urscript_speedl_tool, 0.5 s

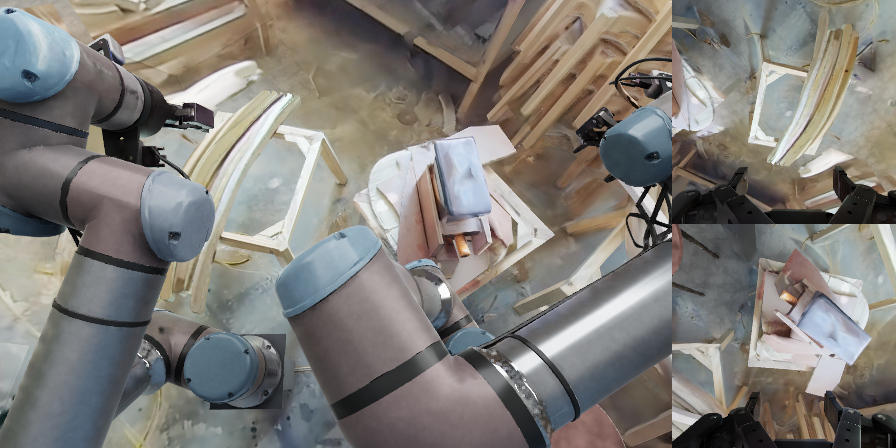R 463 562 370, 8 96 28, -65 -16 74, 68. L -268 492 399, 2 88 47, -100 1 2, 87. Camera 1018, -1 91 41, 100 1 0

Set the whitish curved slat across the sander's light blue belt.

speedl(in_tool([-0.168, -0.192, 0.088, 0.20, 0.12, 0.90]), a=5) # right
rq_move(58) # right
speedl(in_tool([0.000, 0.000, 0.000, 0.00, 0.00, 0.00]), a=5) # left
rq_move(2) # left
